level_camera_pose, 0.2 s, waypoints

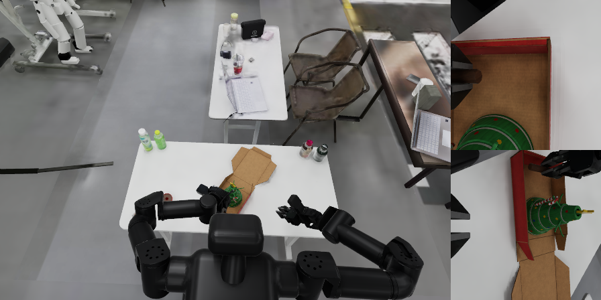R 288 1219 436, -56 71 43, 60 0 80, 15. L 5 1300 461, 10 99 -5, 53 -1 85, 16. Camera 1376, 1 84 55, 100 -1 0
R572805359444571543560500580015 L501825365510599495553499585016

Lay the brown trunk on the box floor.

R572805359444571543560500580016 L501830365509599494553500585002
